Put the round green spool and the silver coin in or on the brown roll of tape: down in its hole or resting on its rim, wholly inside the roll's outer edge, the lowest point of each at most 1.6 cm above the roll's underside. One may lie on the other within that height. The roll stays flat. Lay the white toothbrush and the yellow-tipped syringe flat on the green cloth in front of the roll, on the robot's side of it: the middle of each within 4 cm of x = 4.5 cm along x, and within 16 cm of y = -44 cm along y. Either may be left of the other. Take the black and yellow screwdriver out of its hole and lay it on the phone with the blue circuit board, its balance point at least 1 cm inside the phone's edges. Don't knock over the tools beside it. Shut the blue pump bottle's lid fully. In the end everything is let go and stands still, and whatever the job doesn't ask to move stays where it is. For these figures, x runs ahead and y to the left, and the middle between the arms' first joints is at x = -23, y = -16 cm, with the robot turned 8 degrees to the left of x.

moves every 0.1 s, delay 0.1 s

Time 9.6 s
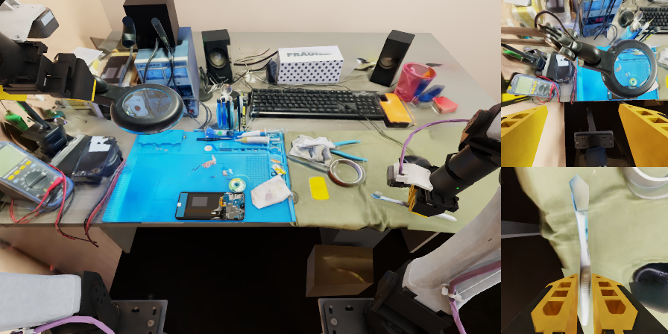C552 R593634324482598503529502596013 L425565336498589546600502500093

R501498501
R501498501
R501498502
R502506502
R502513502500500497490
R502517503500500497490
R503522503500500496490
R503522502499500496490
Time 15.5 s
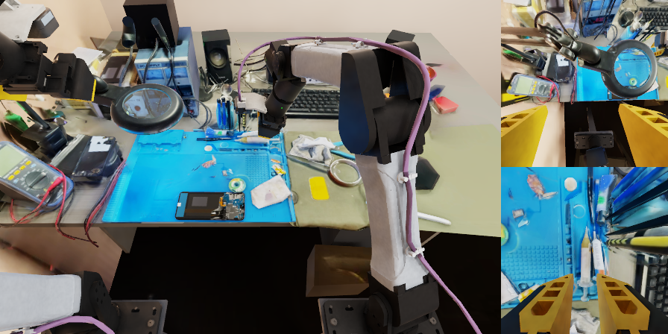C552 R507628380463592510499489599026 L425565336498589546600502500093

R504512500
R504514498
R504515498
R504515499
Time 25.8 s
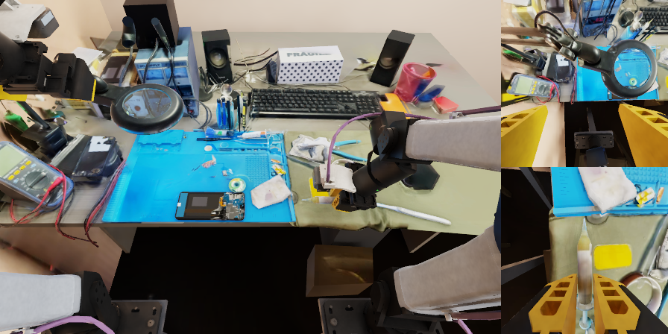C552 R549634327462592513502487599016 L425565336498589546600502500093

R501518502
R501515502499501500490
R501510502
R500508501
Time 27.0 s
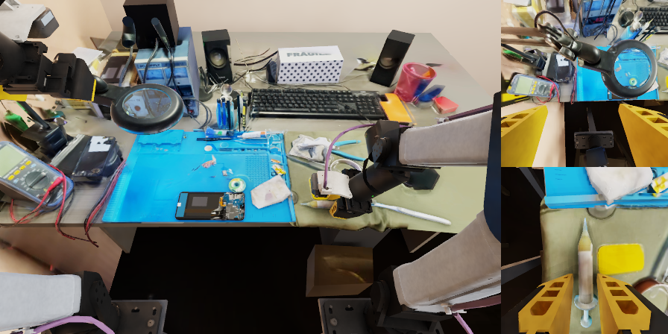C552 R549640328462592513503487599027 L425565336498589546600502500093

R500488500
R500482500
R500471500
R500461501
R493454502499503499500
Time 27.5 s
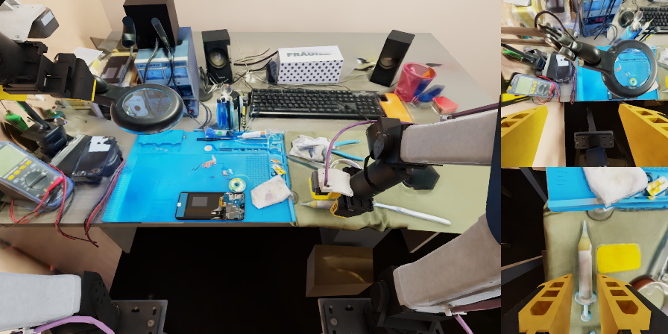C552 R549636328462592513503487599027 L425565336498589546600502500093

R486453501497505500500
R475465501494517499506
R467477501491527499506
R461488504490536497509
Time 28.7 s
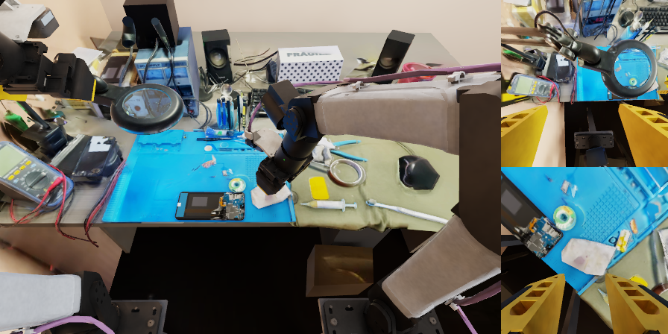C552 R511625337480597516573504568050 L425565336498589546600502500093

R467499518497548494506
R473506511497539493505
R475510508498530493500
R483512504500519494500
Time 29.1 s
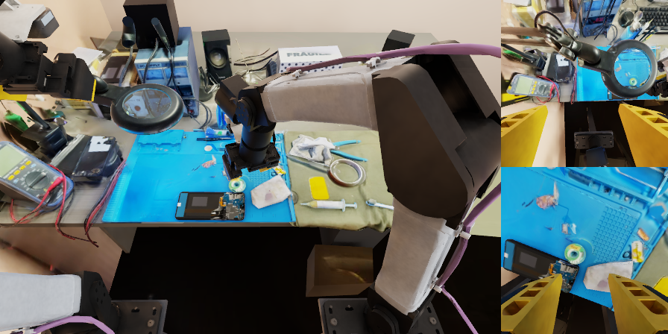C552 R497626343488598517593506535057 L425565336498589546600502500093

R488511503502512494500
R496504503504507495500
R499499506505505495500
R500494508506503496500
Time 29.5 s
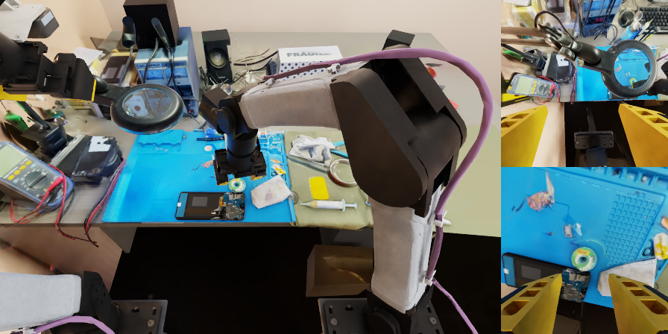C552 R492631342492599514597504524058 L425565336498589546600502500093

R501494508506502496500
R500494508505501496500
R500494508505501496500
R500495507505500497500
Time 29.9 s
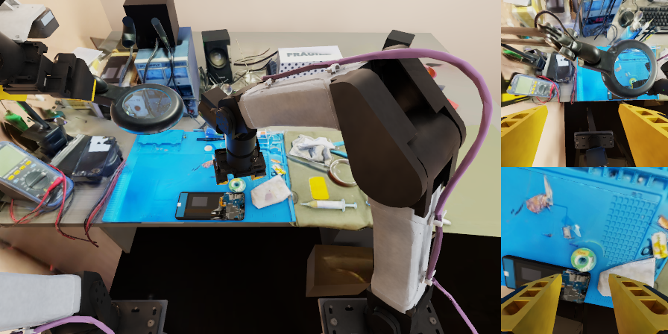C552 R492631343493598516597503523058 L425565336498589546600502500093

R502498503503500497500
R503500501
R502501500
hold
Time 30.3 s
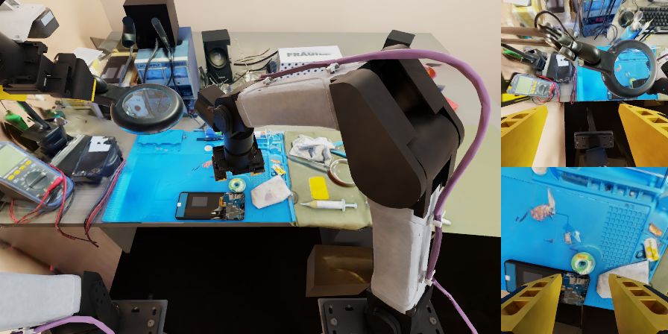C552 R492630345495598520597500522058 L425565336498589546600502500093

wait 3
R498502498
R496504498
R496508498
R496512499
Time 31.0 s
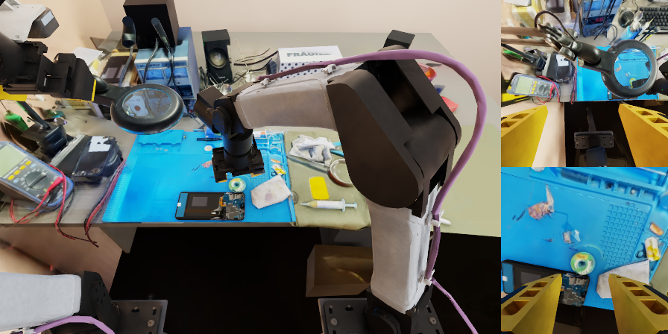C552 R492631344496598519597499523058 L425565336498589546600502500093

R497516501
R498520501
R499522501
R499522501
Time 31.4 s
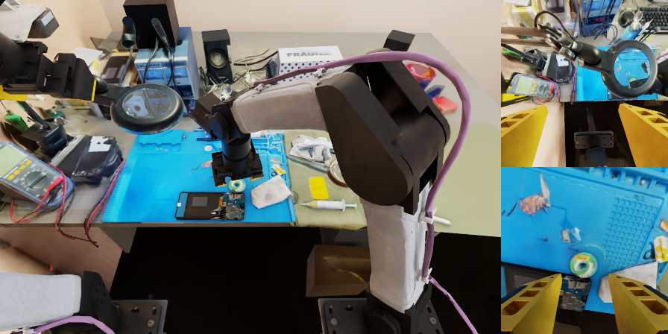C552 R492635343498598518597498523058 L425565336498589546600502500093

R498518502
R497515503
R497511503
R498508502
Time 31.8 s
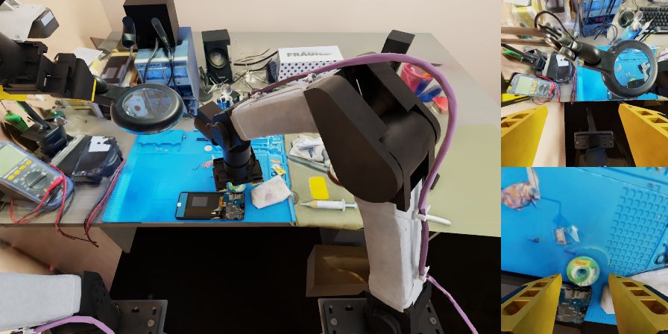C552 R492639343498598518597498523058 L425565336498589546600502500093

R499506501
R500506500
R500506500
R500505500
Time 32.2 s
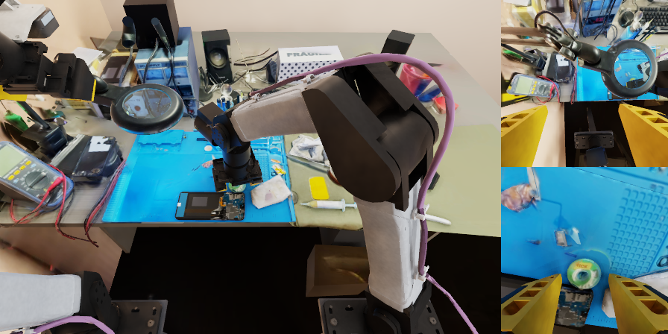C552 R492640344497598518597499523058 L425565336498589546600502500093

R499504501
R499502501
R499502501
R499502501
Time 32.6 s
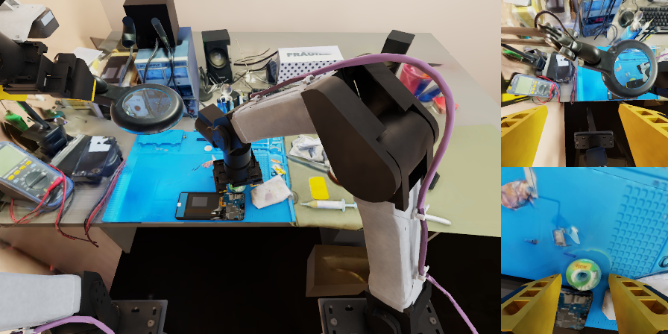C552 R492640343497598518597499523058 L425565336498589546600502500093

R499502501
R499502501
R499502501
R499502501
R499502500
R499502500
R500502500
R500502500500500501494
R500502500500500501494
R500502500500500500488
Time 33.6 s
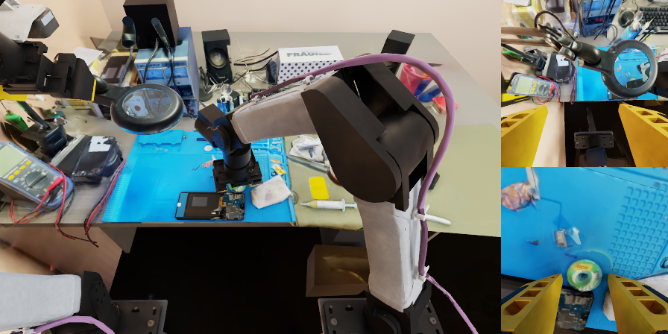C552 R491640344496598519597499523055 L425565336498589546600502500093

R502502500500500500488
R503502500499500499488
R503502499499500499488
R503502499499500499488
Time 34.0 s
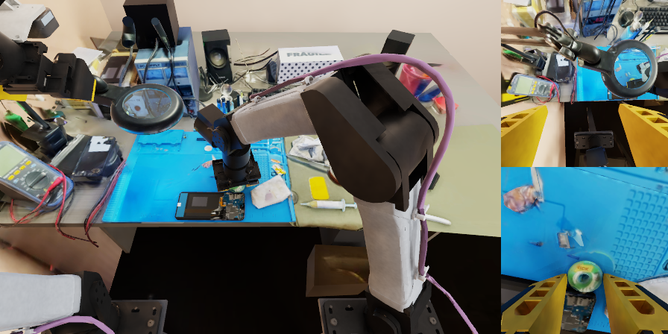C552 R491640344495598520597500523044 L425565336498589546600502500093

R503502499499500499494
R503502499499500499494
R503498499499500499494
R502495500499500499504
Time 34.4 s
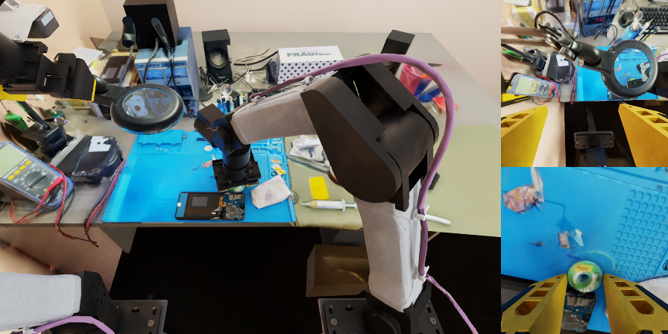C552 R491640344495598520597500523044 L425565336498589546600502500093

R502489500
R502483502
R503472502
R505461502
R521453504
R536447506502498502500
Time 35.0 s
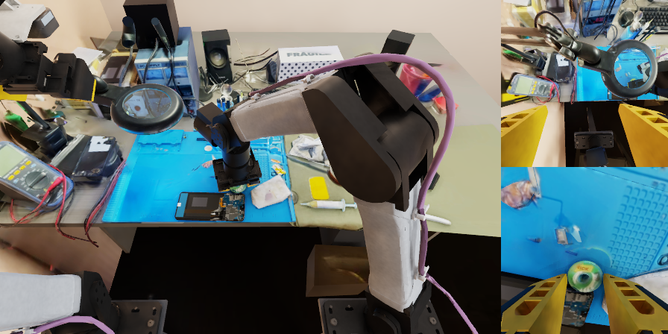C552 R492639343498598517597498523044 L425565336498589546600502500093

R560452510502496503500
R576464510501493502500
R583479508499490501500
R580485507499487502500
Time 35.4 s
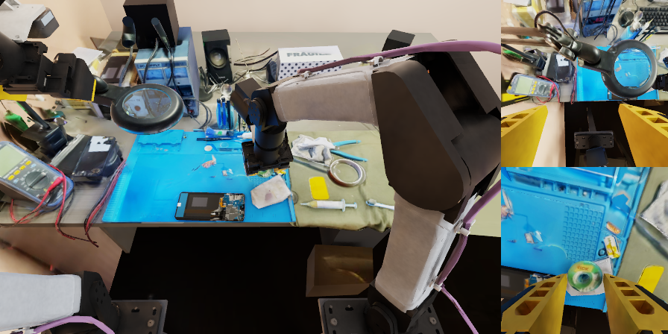C552 R512629348498598520598498520044 L425565336498589546600502500093

R575484507500485503500
R571482510502484504500
R570481513504483505500
R570483512504483505500
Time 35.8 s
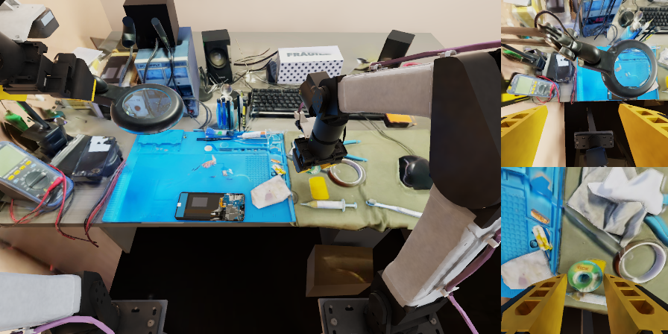C552 R541629351499599515597497524044 L425565336498589546600502500093

R557491510504483505500
R544498509504483505500
R521505508504485504500
R506512507503488504500
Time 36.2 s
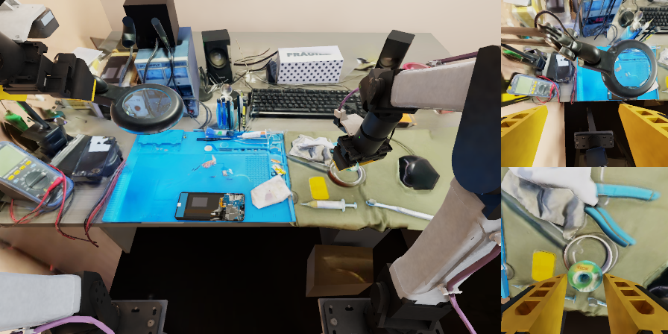C552 R563630352497599515595498531044 L425565336498589546600502500093

R497508507504491504500
R495500508505494505500
R496494510505496505500
R496492510505497504500
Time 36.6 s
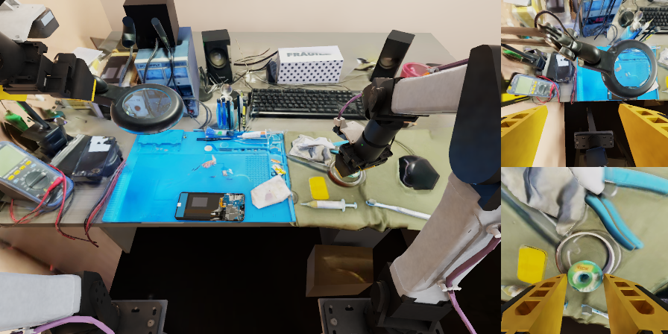C552 R564634352495599513593499537044 L425565336498589546600502500093

R496492509504497504500
R496492509504498504500
R497492508504498504500
R498492508504499502500
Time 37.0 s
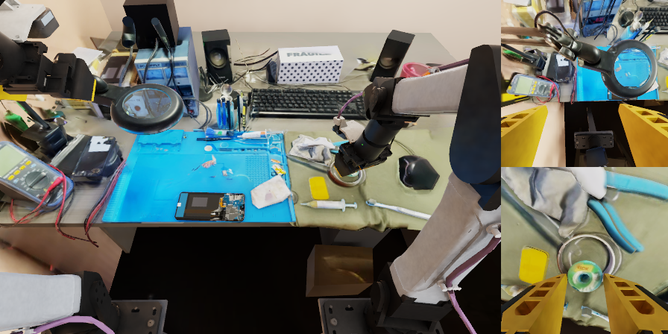C552 R564634352493599514592501539044 L425565336498589546600502500093

R499493507503499501500
R499493506
R500494505
R500496503
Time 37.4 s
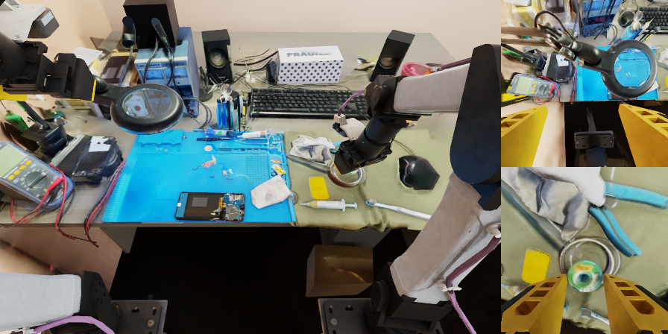C552 R563633353491598516592502539044 L425565336498589546600502500093

R500498501
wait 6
R500506499
R500514499
R500519498
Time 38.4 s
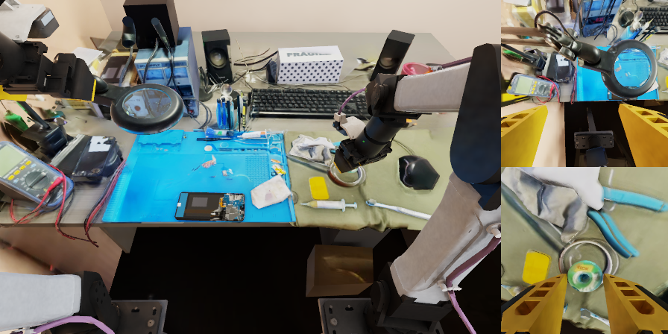C552 R563633354491598517592501540044 L425565336498589546600502500093

R500524495
R499527492
R499527492
R499524492497501500500
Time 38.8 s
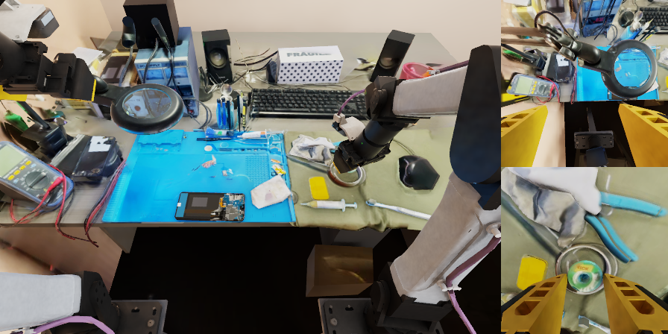C552 R564635356492598520592500540044 L425565336498589546600502500093

R500520491497501500500
R500518490496501500514
R500516491496501500505
R499515491496500500500
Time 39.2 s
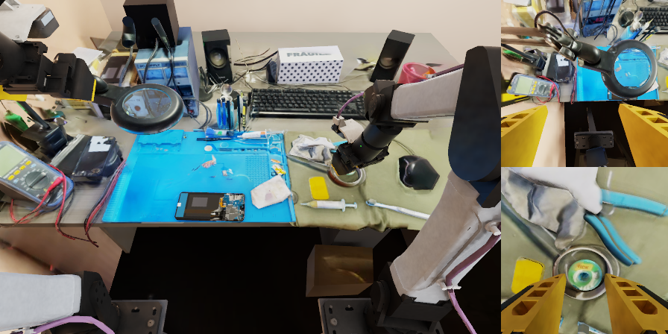C552 R564636356492597521592499540050 L425565336498589546600502500093

R499515490495500500500
R500514490495501500500
R500510493497501500500
R501505496
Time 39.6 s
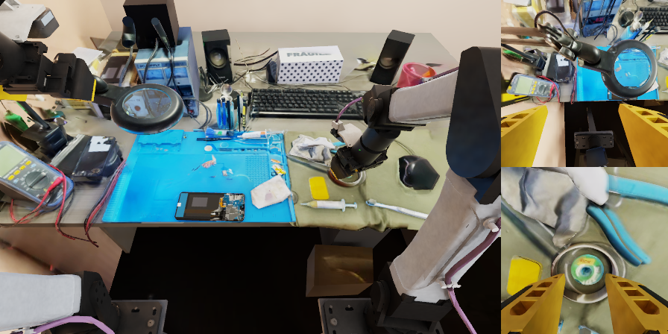C552 R563639354491598519592501540049 L425565336498589546600502500093

R501500497
R500496497
R500490497
R500484497
R501473498
R501462499
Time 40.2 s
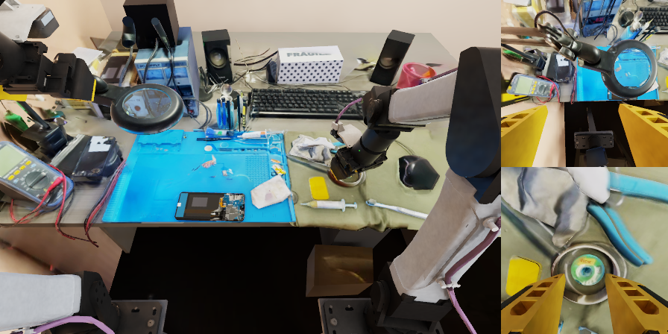C552 R563639354491598518592501540049 L425565336498589546600502500093

R489450502501499501500
R478441507503497501500
R452452511505492503494
R430468512506488505494
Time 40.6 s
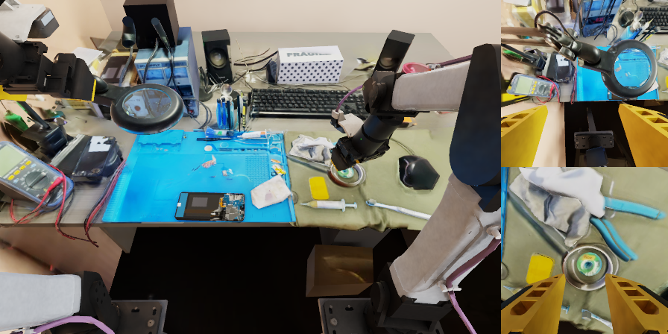C552 R560630356491598519591500542047 L425565336498589546600502500093

R418483511506487506488
R415487515507487508488
R416488522509489509488
R415490530510489510489
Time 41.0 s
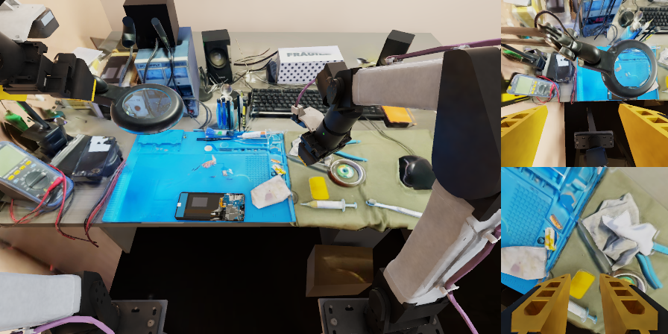C552 R536627357484597520582502557032 L425565336498589546600502500093

R413491531511489510488
R411490532511488510490
R410488531512488511489
R409487531512487511491
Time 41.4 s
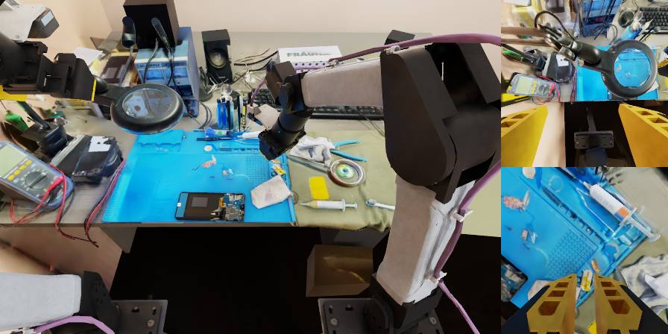C552 R510629362476594523572502569016 L425565336498589546600502500093

R416490529511488511492
R423493528510488511500
R437497525507493509500
R446500524505496507500
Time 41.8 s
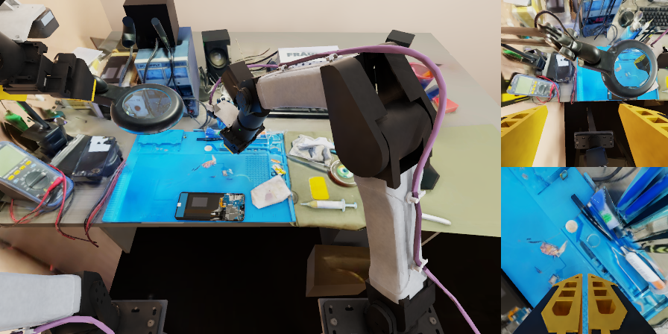C552 R486631369466591526562501579003 L425565336498589546600502500093

R457498521504499506500
R465497517503500505500
R477494511503500504500
R485491509503501503500
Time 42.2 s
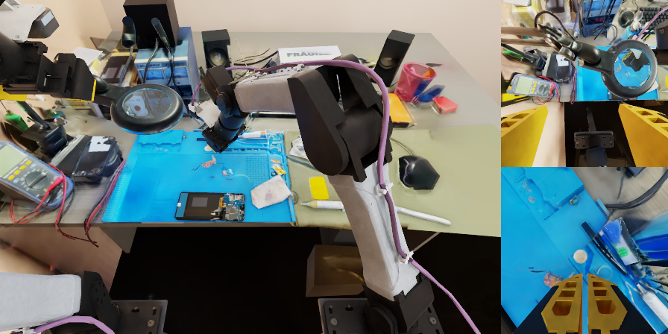C552 R475635374463589526560501580002 L425565336498589546600502500093

R490489506502501503500
R490488507503501503500
R490488506503500503500
R490489506503500503500
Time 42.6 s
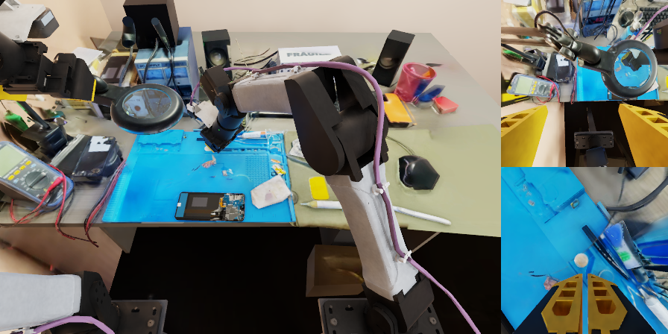C552 R474635374463589527560501580002 L425565336498589546600502500093

R491490505502500502500
R494494503
R497498501
R501502499
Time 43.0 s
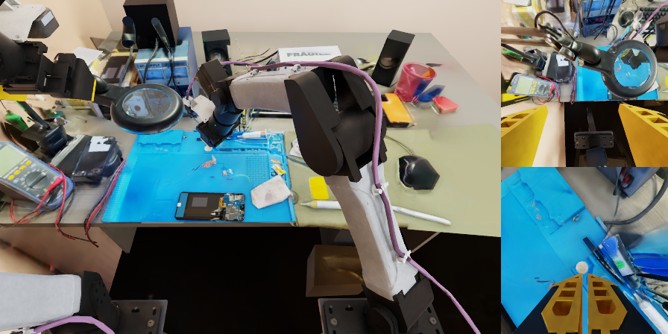C552 R471632376461587529560500580002 L425565336498589546600502500093

R502503499
R502503499
R501501499
hold
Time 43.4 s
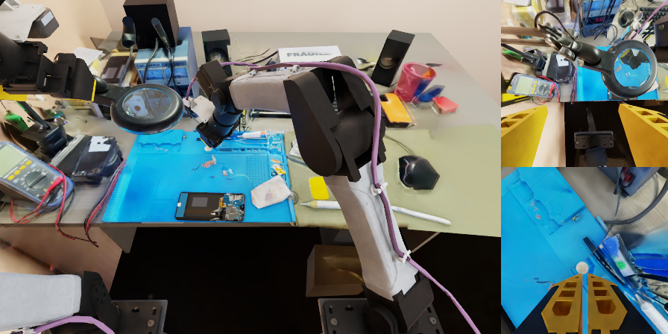C552 R471633376461587529560501580002 L425565336498589546600502500093

hold
hold
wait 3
R499502499
R497504499
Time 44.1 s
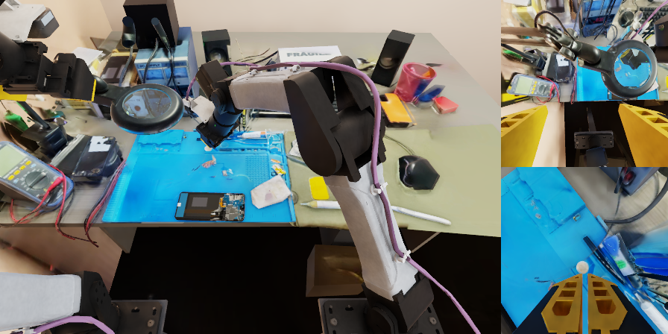C552 R471633375461588528560501580002 L425565336498589546600502500093

R495506499
R493506498
R493507499
R493507500
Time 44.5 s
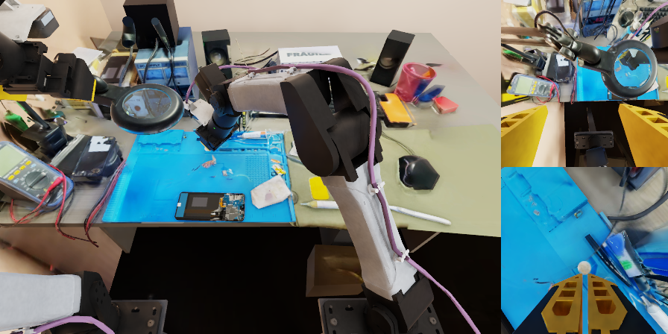C552 R470635375462588527560502580002 L425565336498589546600502500093

R495508502
R496510504503500502500
R497510505503500502500
R497511504503500502500
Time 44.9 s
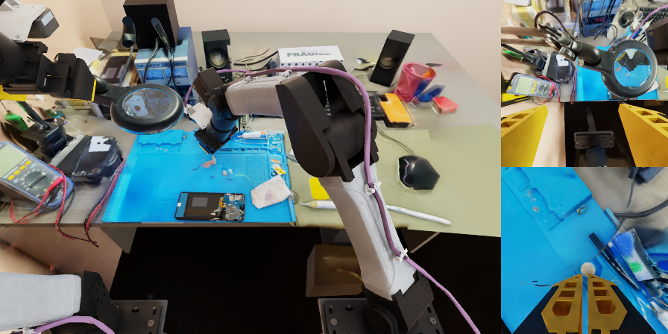C552 R469637374462588527560502580002 L425565336498589546600502500093

R499510502
R500509501
R500507501
R500506501
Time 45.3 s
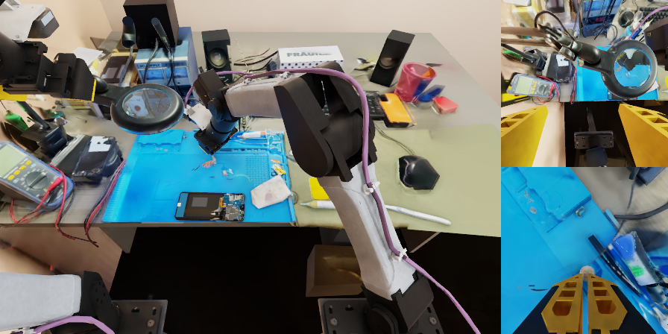C552 R469638375461588527560502580002 L425565336498589546600502500093

R500507501
R500505500
R500503501
R501503499
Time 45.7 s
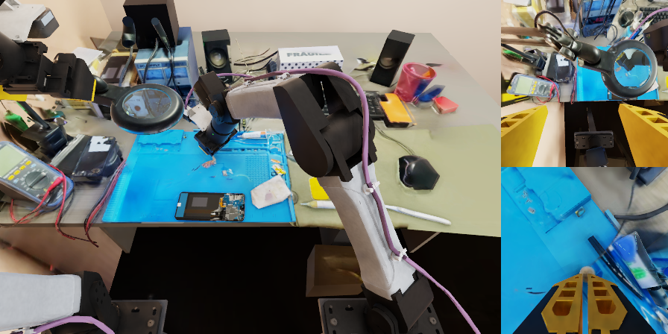C552 R469639375460587528560501580002 L425565336498589546600502500093

R502503498
R502502498
R503503497
R503502497
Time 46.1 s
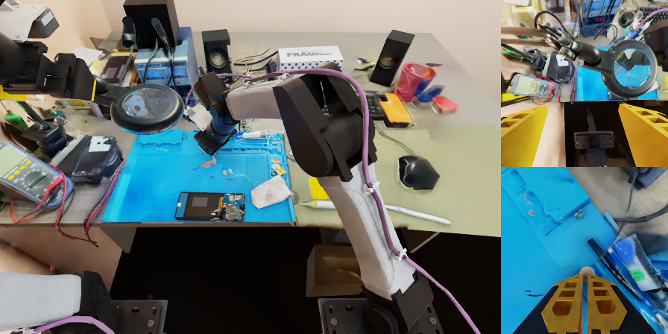C552 R468639376460587529560501580002 L425565336498589546600502500093

R503502497
R503503497
R503502497
R502502497
R501502496
R499501495
R496501494
R494501492
R492501491
R490501490
R489501489
R489501489
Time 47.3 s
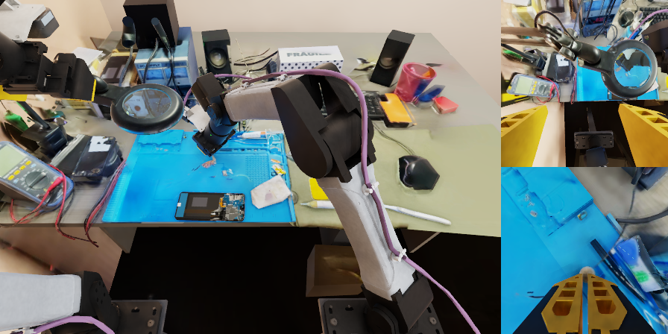C552 R467639375460587530560500580002 L425565336498589546600502500093

R491501491
R494501493
R496501495
R497501496
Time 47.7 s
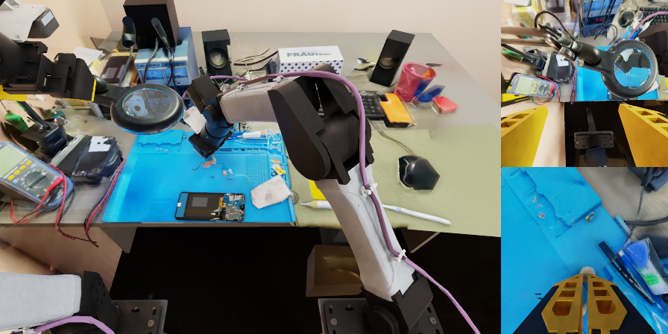C552 R465639373460587530560500580002 L425565336498589546600502500093

R498501496
R498501496
R498501497
R498501498
hold
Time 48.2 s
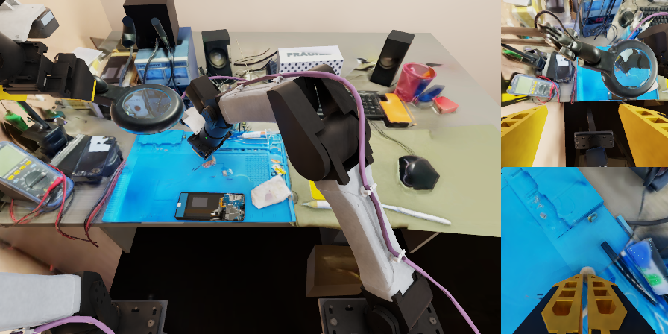C552 R465639373460587529560501580002 L425565336498589546600502500093

hold
hold
R500500502
R500500502
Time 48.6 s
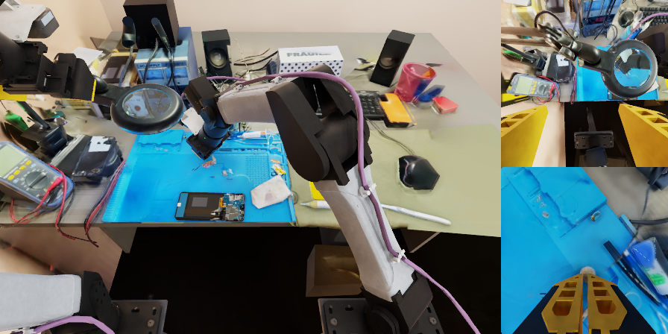C552 R464639372460587528560501580002 L425565336498589546600502500093

hold
hold
R500496502
R500491502
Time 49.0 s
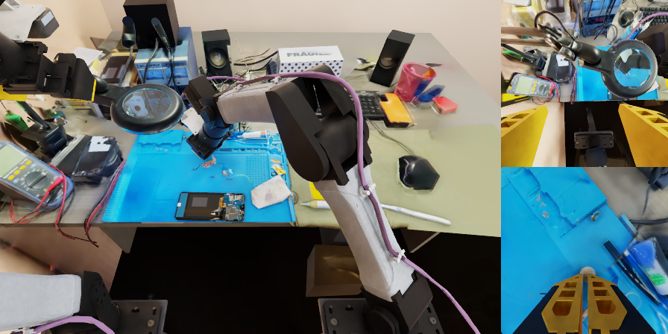C552 R464639372461587528560501580002 L425565336498589546600502500093

R501488502500500500515
R501485501501500500515
R501482502502500501526
R501479503503500502518
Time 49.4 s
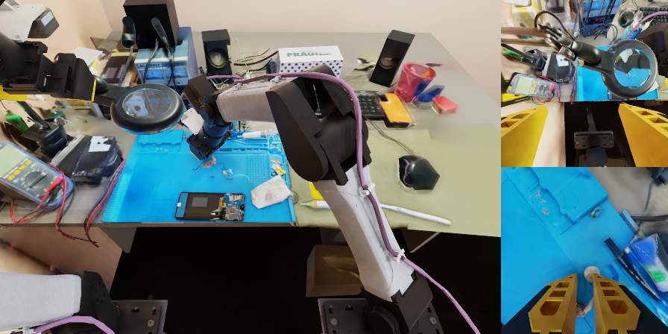C552 R465639371462589526560502580020 L425565336498589546600502500093

R500479503503500502510
R500479504503500502500
R500479504503500502500
R499479505504500503500
